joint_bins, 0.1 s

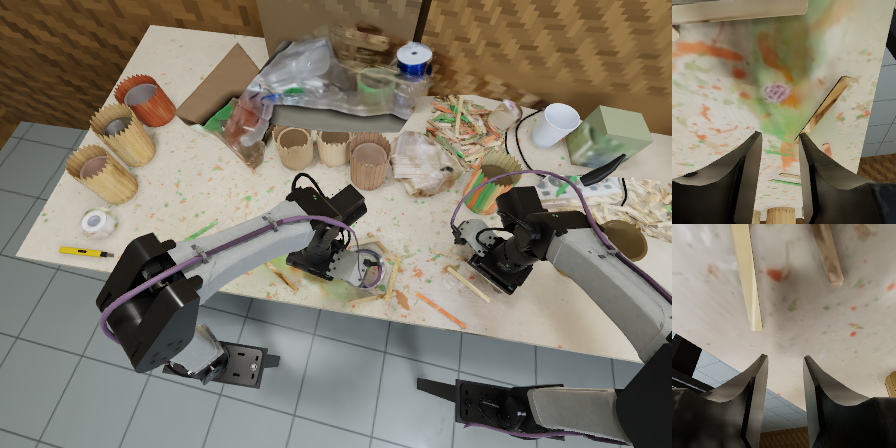R joints 13 93 61 -58 0 -43, 248 -280 53, 0 -1 -100, 83 -56 0, 29. L joints -40 99 70 -63 0 65, 235 158 62, -4 3 -100, -97 25 4, 29. Camera 38 53 747, 39 6 -92, 15 -99 0

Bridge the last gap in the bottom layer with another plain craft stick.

128 128 128 128 128 128 88 131 118 115 131 128 142 88
